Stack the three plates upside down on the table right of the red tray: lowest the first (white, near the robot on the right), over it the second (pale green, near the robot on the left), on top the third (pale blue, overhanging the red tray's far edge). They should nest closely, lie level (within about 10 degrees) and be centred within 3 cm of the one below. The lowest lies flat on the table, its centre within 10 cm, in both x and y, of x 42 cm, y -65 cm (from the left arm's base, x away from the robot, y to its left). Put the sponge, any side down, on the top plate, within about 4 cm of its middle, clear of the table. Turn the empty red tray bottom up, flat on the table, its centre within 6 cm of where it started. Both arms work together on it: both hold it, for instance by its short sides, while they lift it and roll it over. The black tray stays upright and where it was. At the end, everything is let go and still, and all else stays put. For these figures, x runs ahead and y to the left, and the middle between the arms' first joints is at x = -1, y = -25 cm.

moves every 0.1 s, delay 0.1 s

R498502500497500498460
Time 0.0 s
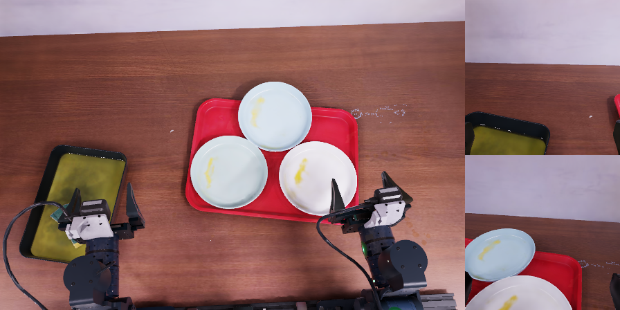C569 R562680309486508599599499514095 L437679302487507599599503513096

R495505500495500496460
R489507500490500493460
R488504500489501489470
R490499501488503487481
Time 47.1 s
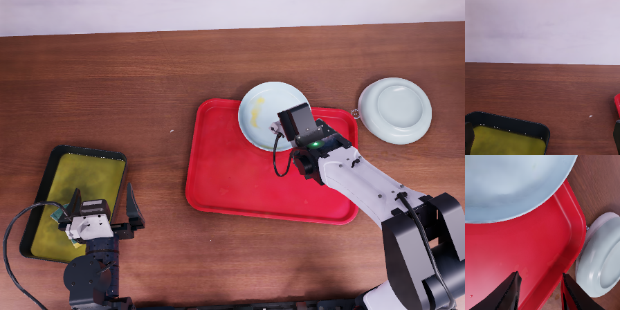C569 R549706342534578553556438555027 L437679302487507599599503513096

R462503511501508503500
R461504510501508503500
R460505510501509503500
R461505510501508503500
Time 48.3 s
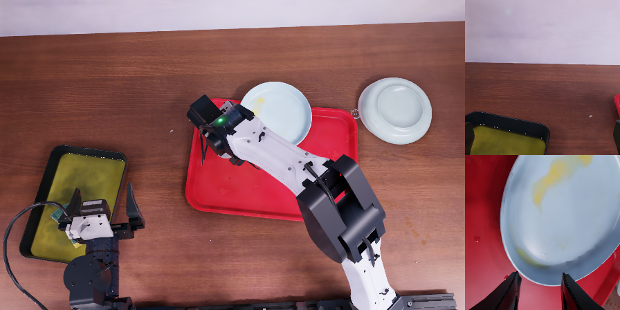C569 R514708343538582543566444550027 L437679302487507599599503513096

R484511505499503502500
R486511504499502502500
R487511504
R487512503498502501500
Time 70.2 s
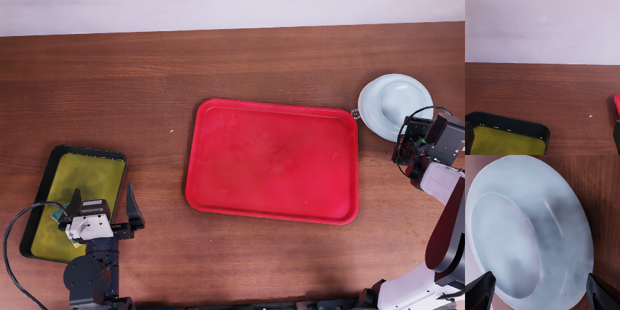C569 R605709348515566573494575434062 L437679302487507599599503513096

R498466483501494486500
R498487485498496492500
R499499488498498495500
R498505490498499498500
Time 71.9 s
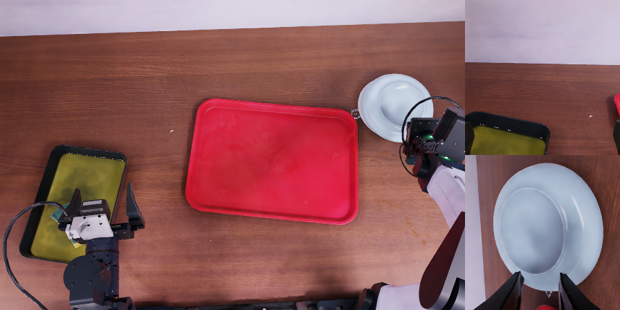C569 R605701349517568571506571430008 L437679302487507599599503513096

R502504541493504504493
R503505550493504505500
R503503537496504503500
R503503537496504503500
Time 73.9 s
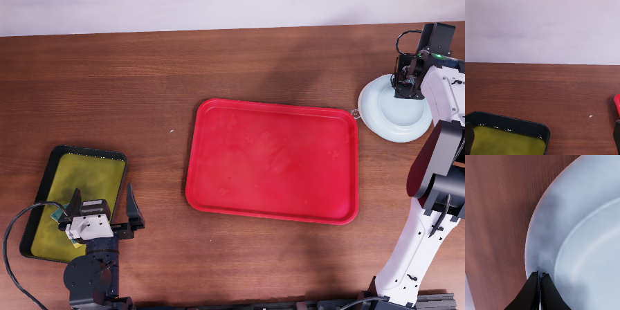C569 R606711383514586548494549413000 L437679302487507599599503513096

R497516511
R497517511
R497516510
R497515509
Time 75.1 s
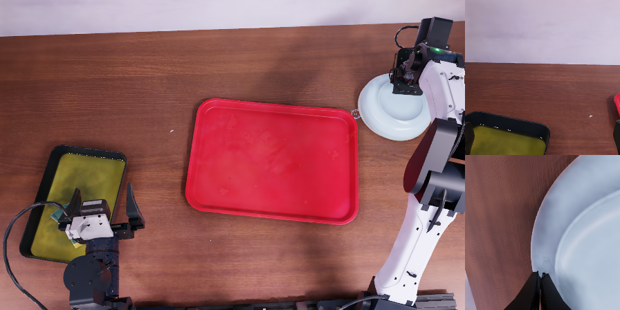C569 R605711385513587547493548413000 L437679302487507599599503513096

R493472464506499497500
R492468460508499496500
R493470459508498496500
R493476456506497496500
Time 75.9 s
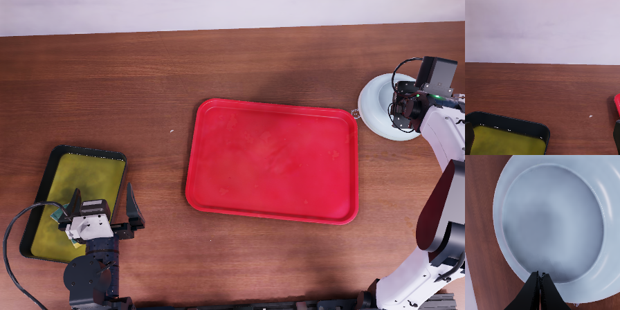C569 R599703359516581556498557418000 L437679302487507599599503513096

R498485463505498496500
R498488469504498497500
R501491480503499497500
R501491482503499497500
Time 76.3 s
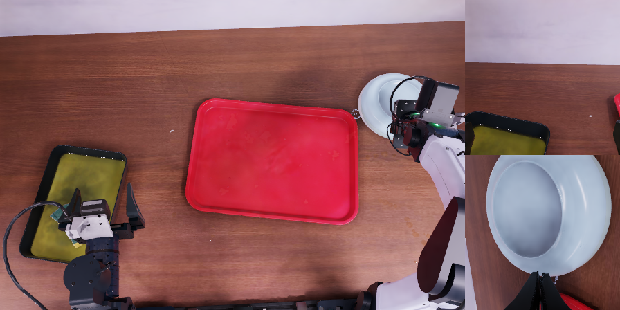C569 R597701350517579559501560420000 L437679302487507599599503513096

R501491483503499498500
R501491482503499498500
R502490485503499498500
R502492486503499498500
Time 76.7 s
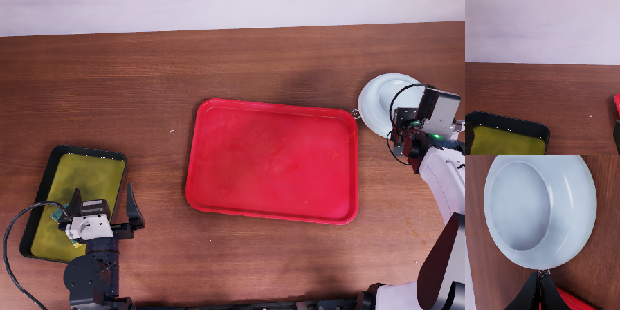C569 R597700346517578560502561421000 L437679302487507599599503513096

R502493486503499498500
R501494486503499498500
R501493487503499498500
R501493489502499498500
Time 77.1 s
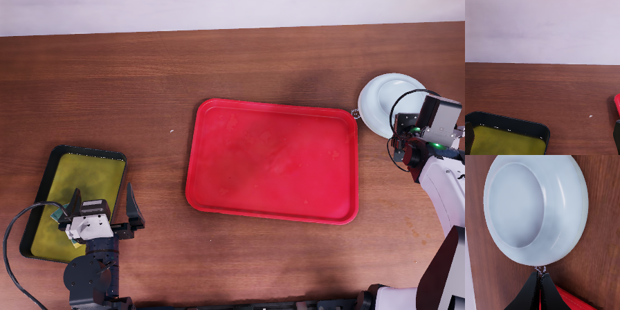C569 R596699343518577562502562422000 L437679302487507599599503513096

R502494492
R503495494
R503496494
R503496494
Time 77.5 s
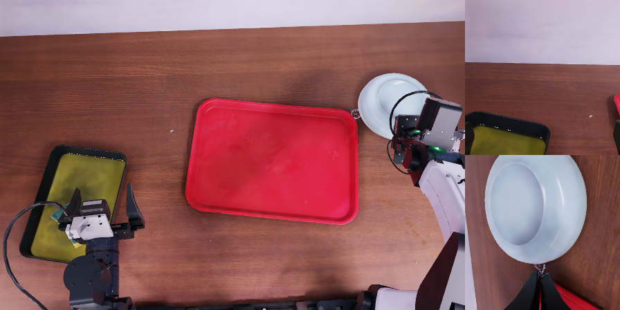C569 R596699342518576562503563422000 L437679302487507599599503513096

R503496494
R502496496
R500497498
hold
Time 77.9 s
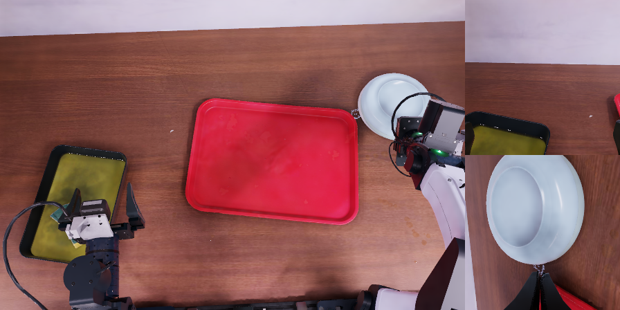C569 R597698341519575563504563423000 L437679302487507599599503513096

hold
hold
hold
R498501501500497501540 L503502504497501499460
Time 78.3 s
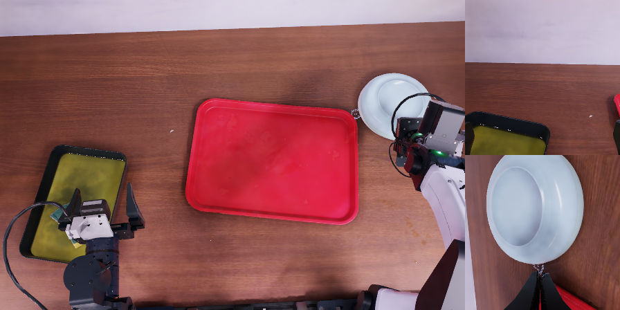C569 R597698341519576563504563423000 L437679302487507599599503513096

R497502502499494500540 L506505508494503498460
R493504503498487500523 L511508516488505496466
R489506504496482499500 L516506522485507494484
R487508505495478499500 L519502526483508492492
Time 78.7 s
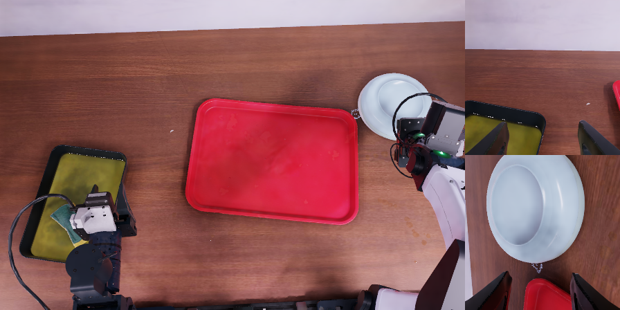C569 R596698340514576563513562422040 L440685308492525596600501508041

R485509507494475499500 L520503527483509491500
R486508510495474499500 L521501528484509491500
R486504512496474499500 L524500529485510490500
R486503513496474499500 L525501530484510490500
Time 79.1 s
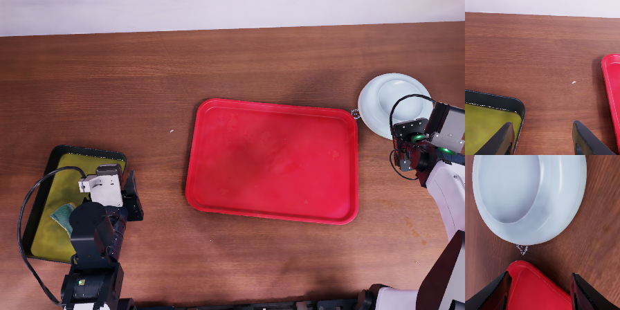C569 R593701340502580559529556423040 L444689316501545589600495502040

R485503513497474499500 L525504529483510489500
R486504513497473499500 L525504528483510489500
R486504512497473499500 L526502528484511489500
R487504512497474499500 L527502530484511489500
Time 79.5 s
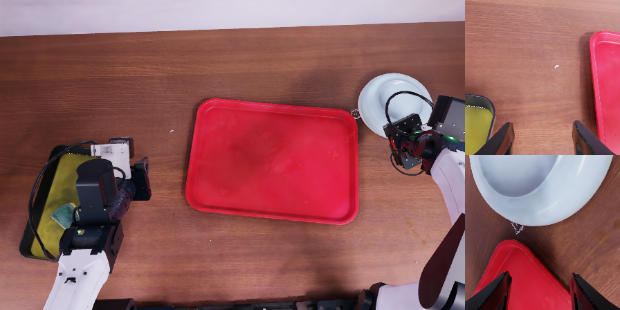C569 R590703341489584553548551429040 L450694324513565575599485496040

R487504512498474499500 L528503530483511489500
R487504512498474499500 L528504529483511489500
R487505512498474499500 L528504529484511489500
R487505512498474499500 L527504530484511489500
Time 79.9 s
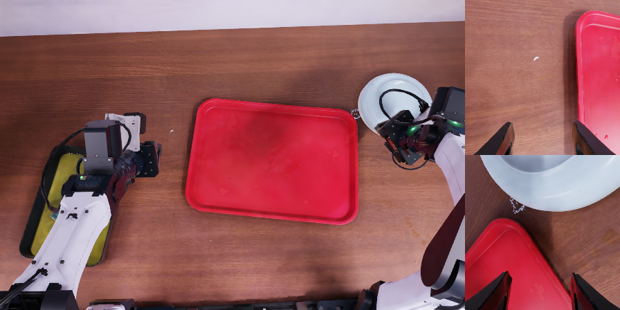C569 R586705342477587543567546442040 L456699334528580554596473492040

R487505512498474500500 L528505529483511489500
R486505512498474500500 L528505530483511489500
R486506512498474500500 L529505530484512489500
R484506512498473500500 L528506530484512489500
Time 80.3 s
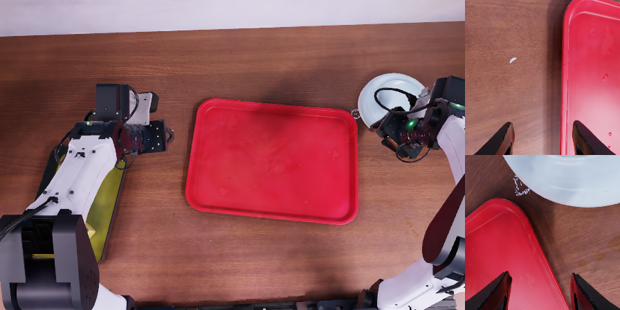C569 R585707343470589533577543454040 L462703342538586533592462492040

R482507512498473500500 L528506529484512489500
R482507512498473500500 L528507529485512489500
R484507511498475500500 L527506527487511490500
R487506511500480500500 L522504521492509491500
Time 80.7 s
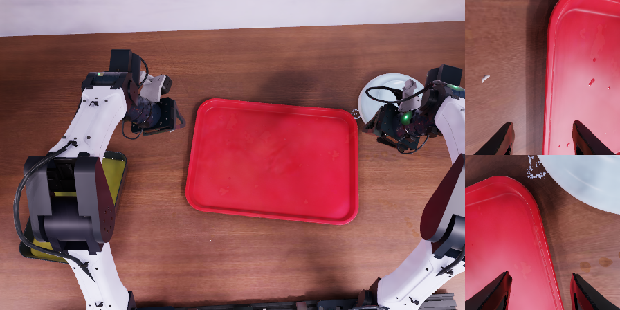C569 R581709344464591520587540472040 L468707351548587510588453494040

R488508510500484501500 L519505517494508492500
R489509508499487501500 L517505513494507493500
R489510507498489501500 L516507512495506494500
R490510506498491501500 L515509509496506494500
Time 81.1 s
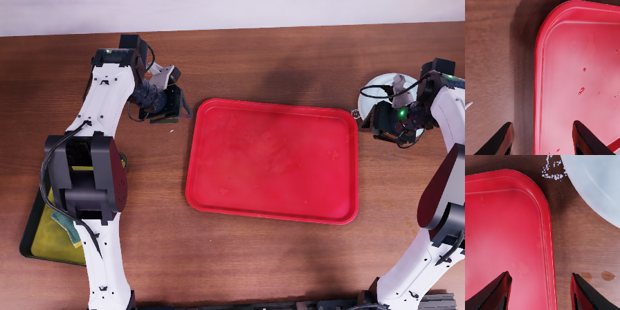C569 R580710346463591515591540485040 L471709356553585499585447494040

R491509506499493501500 L513507507497505495500
R493510506499495501500 L511507505498504496500
R493511505498496501500 L510508503499503496500
R493513504497497502500 L509509501499503497500
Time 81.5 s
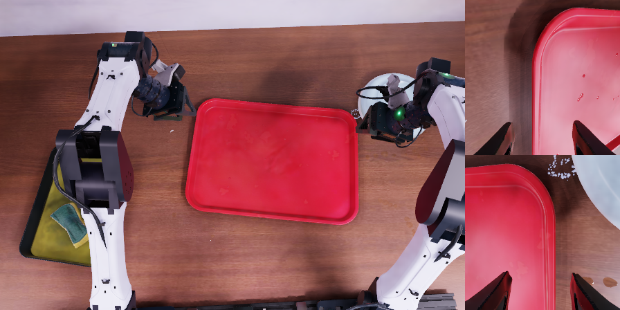C569 R579712346462592513591540488040 L472711358554584496584446494040

R493512504498497502500 L509509500499503497500
R493510504498498501500 L509507500499503497500
R493507505 L508504500499503497500
R493507505 L508503501499502497500
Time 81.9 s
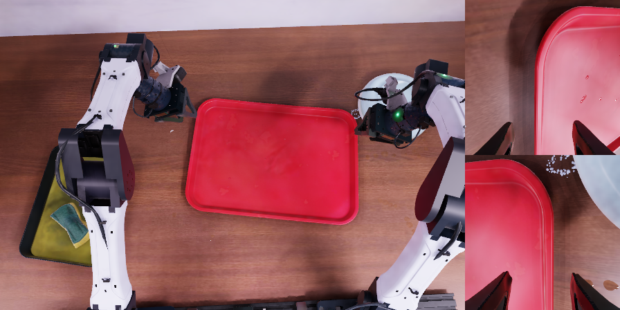C569 R579713346462592512591540489040 L473713358554584496584446493040

R494507505 L508503500499502497500
R494507505 L508503499499502497500
R495506504 L507503499
R497502503 L504501499
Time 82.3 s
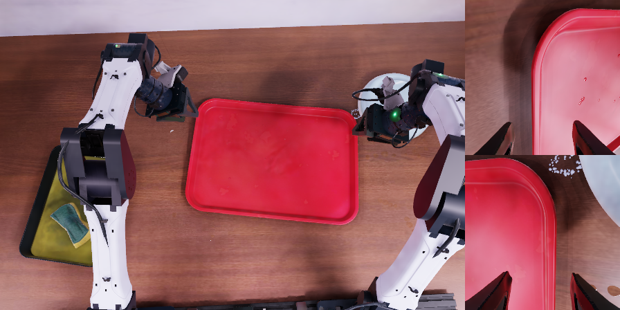C569 R578715346461592510591540489040 L474713358556583494582444493040

R499499503
R500499502
hold
hold
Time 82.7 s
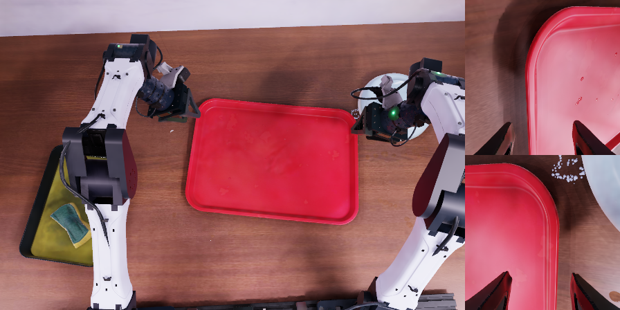C569 R578714347461592511591540490040 L475713358557582494582443492040

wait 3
R501508500 L502509499
R502516501 L504517497
R502516501 L504518495
R501517497 L504519491
R501516496 L503518494
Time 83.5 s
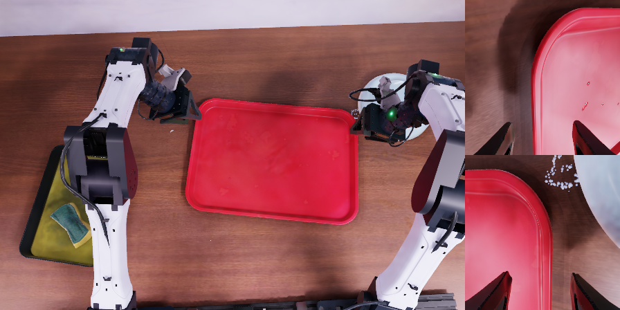C569 R578718349462592512591540490040 L475718358557582495582443491040

R500515494 L502516494
R500513491497500502500 L501512494
R500509491 L501509494
R496506493 L504509494
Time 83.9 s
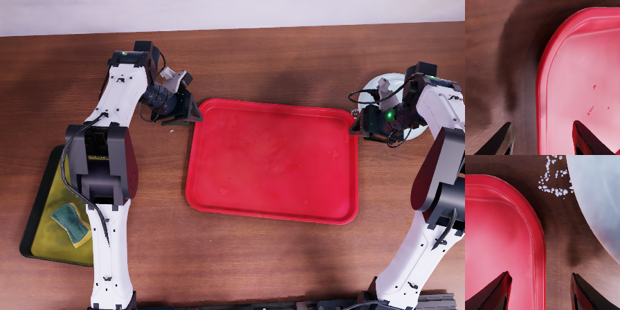C569 R578720349462592512591540490040 L476719358557582495582443490040

R493505493 L508509494
R493505493 L508509494
R491505493 L508508493497499501500
R490504494 L508508493497498501500
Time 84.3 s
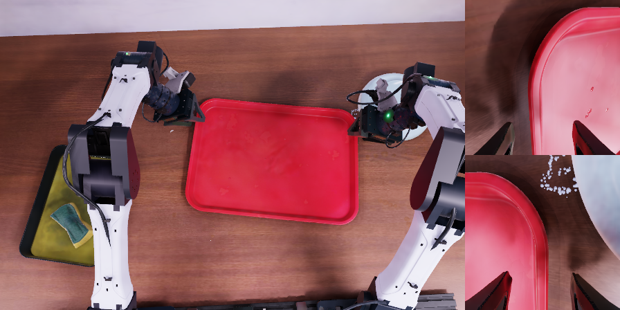C569 R577721349461592511591540490040 L478719358557582495582443489040

R491504494 L506507494497498501500
R490503494 L507505494497498501500
R490502494 L508504495498498501500
R492502494 L506504495
